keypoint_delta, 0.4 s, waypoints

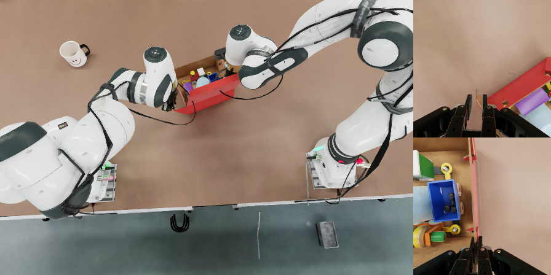R 102 1058 587, 0 100 -1, 93 0 36, 6. L -158 1017 475, 1 100 -1, 28 1 96, 20. Camera 1139, -1 95 31, 100 1 0

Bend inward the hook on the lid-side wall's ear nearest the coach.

R500501499505500500493500496 L497501500497501497500501506
